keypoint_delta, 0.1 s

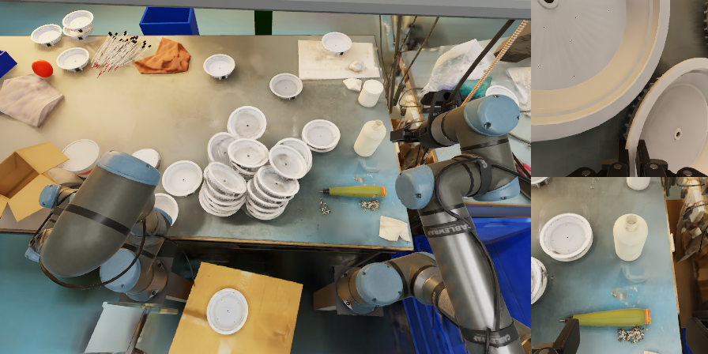R 424 660 462, 4 89 46, 100 -1 -7, 88. L -502 1043 362, 50 86 11, 84 -52 18, 10. Camera 1074, 1 89 46, 100 -1 0

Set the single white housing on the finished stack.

R501506500 L498493500493505498508496501
